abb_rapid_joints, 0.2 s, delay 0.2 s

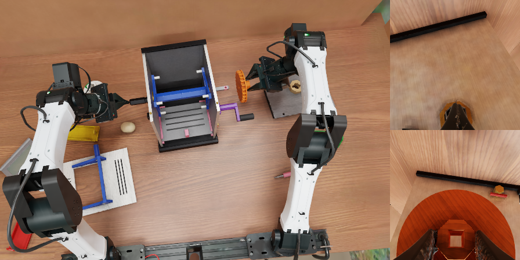R joints -9 139 134 -87 -40 73, 474 -212 149, 6 63 -77, -98 -9 -15, 28. L joints 4 110 89 -48 39 -91, 439 175 164, 31 -62 -72, 94 8 33, 0. Camera 54 -9 947, 34 -2 -94, -9 -100 -1
T_ROB_R: MoveAbsJ [-8.9,139.2,133.8,-87.4,-40.0,72.7], vmax, fine, tool0;
T_ROB_R: g_MoveTo 27.7;
T_ROB_L: MoveAbsJ [4.3,110.0,88.8,-48.0,39.3,-91.0], vmax, fine, tool0;
T_ROB_L: g_MoveTo 0.0;

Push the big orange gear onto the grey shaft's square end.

T_ROB_R: MoveAbsJ [-7.9,135.9,131.2,-87.1,-41.8,74.6], vmax, fine, tool0;
T_ROB_R: g_MoveTo 0.0;
